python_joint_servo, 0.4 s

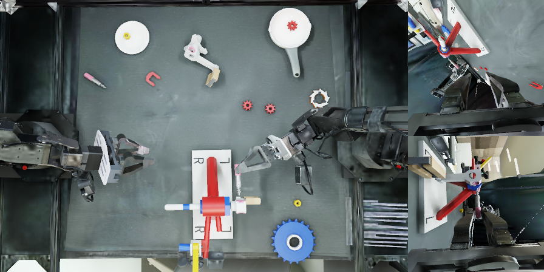R joints -16 8 60 -51 -76 -72, -60 -80 154, -56 83 -2, 1 3 100, 12. L joints -6 -31 63 26 2 96, -28 138 152, -8 -81 -58, 58 44 -69, 36. Camera -21 -3 832, 6 1 -100, 0 -100 -1
right.servo_j([-0.286, 0.143, 1.052, -0.896, -1.328, -1.263])
right.gripper.move(0.012)
left.servo_j([-0.106, -0.539, 1.098, 0.447, 0.036, 1.675])
left.gripper.move(0.036)

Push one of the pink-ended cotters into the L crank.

right.gripper.move(0.000)
left.servo_j([-0.160, -0.510, 1.196, 0.017, -0.251, 1.520])
